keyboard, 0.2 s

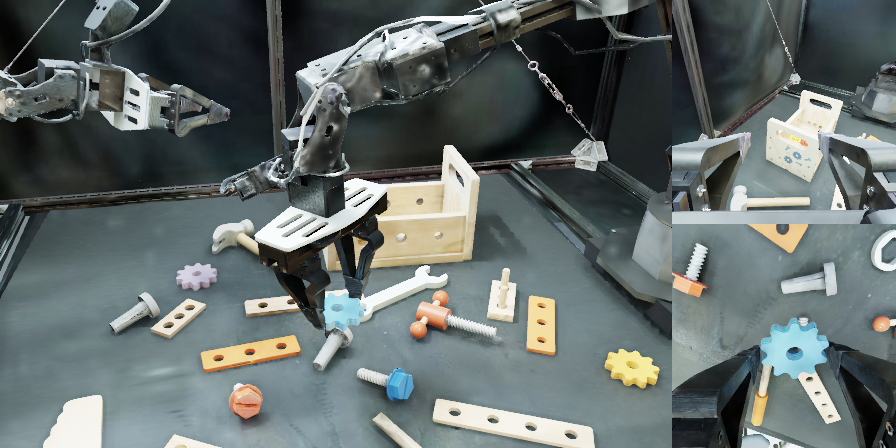R 1 372 528, 4 100 1, 64 -3 77, 51. L -155 233 740, 79 22 58, 60 -8 -79, 61. Camera 469, 0 47 88, 100 0 0

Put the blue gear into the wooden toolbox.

R> d5 r4 w18 e3 x15
